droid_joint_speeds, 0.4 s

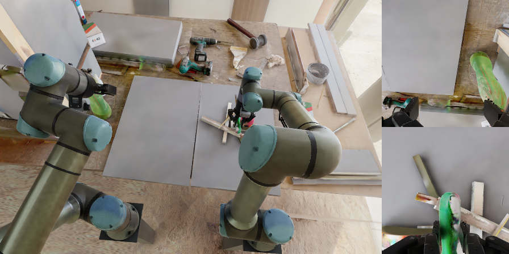R joints 86 -75 107 -111 -91 0, 492 -209 168, -20 1 -98, 5 100 0, 29. L joints 72 -127 112 -105 -82 -16, 375 365 505, 50 -1 -86, -1 100 -2, 88. Camera -127 18 1151, 51 1 -86, 7 -100 2

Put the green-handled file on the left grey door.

[0.36, -0.09, -0.19, 0.15, 0.06, 0.36, 0.99, 0.00, 0.00, 0.00, 0.00, 0.00, 0.00, 0.00]
